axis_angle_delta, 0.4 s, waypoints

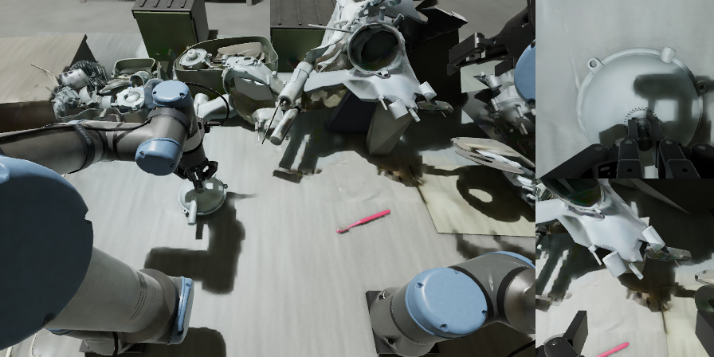R 374 -408 454, 52 -1 -85, -2 -100 0, 88. L 349 189 97, -1 1 -100, 0 -100 -1, 13. Camera -126 -5 773, 59 -1 -81, 1 -100 1

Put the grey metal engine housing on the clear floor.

left position: 0.5 2.0 1.0; rotation: -0.08 -1.00 -0.01 0.3; gripper: 0.0
